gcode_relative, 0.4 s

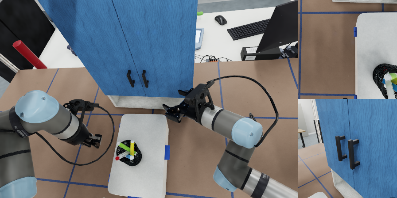R 516 -143 323, 59 72 -36, 76 -64 -5, 88. L 320 144 313, 1 0 -100, -3 -100 0, 31. Camera 149 -198 923, 51 20 -84, 10 -98 -18

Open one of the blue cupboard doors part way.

T1 G91 G1 X1.0 Y25.0 Z2.4 A1.1 B-2.4 C1.7 S87.6
T2 G91 G1 X-6.5 Y-23.2 Z1.4 A-0.2 B0.3 C0.4 S31.5
